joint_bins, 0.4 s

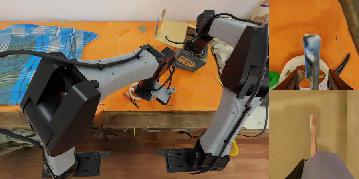R joints -8 129 100 -48 4 14, 478 -313 36, 22 -10 -97, -39 -92 1, 23. L joints -47 119 90 -60 0 72, 267 -59 53, 1 -1 -100, -87 49 -1, 37. Camera 57 3 567, 41 -3 -91, -4 -100 2

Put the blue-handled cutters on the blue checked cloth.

128 125 167 86 129 128 60 128 128 127 129 128 128 97
